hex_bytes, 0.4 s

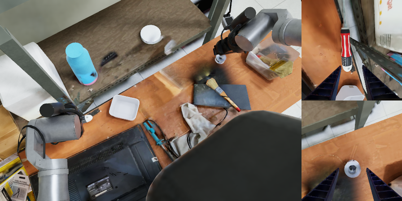R 302 865 526, -9 93 36, 97 0 23, 63. L -271 860 239, -12 93 36, -29 -38 88, 48. Camera 922, 0 94 34, 100 0 0

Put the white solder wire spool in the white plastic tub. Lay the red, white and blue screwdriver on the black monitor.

74580B9437FE7F98026097F876397F7FF7F181988D
